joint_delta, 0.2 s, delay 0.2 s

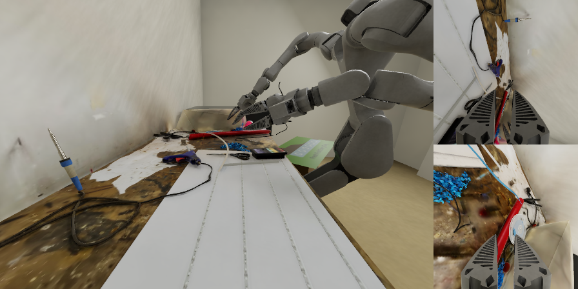R joints 70 -57 -174 -118 52 -19 -6, 593 -315 136, 63 12 -77, 77 -24 59, 48. L joints 133 -8 -35 -159 -129 32 35, 349 241 225, 90 -25 -37, 38 0 93, 46. Camera 176 886 327, 39 -88 -28, -91 -41 -1

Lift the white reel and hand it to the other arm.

R337428539722212707487495 L500500500500500500500499
